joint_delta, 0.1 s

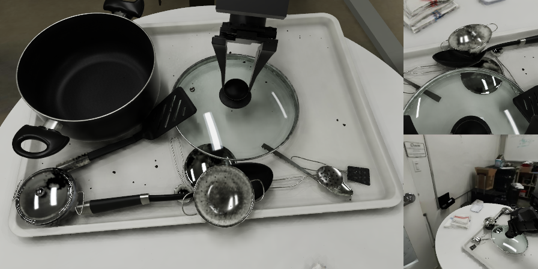R joints 10 147 88 17 14 12, 570 62 89, 76 -13 -64, -16 -99 1, 42. Camera 901 0 539, -45 0 -89, 0 100 -1

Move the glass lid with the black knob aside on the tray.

R503488475496502515484
